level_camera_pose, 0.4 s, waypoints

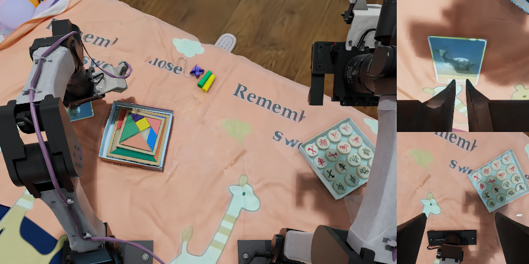R 260 554 272, 1 89 46, 100 -1 -1, 87. L -308 816 371, -6 100 4, 32 6 -95, 13. Camera 879, 2 94 34, 100 -2 0
R565638318501589546600499499087 L423704343494600504532506405013

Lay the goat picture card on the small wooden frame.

L423704344495600505529506404012
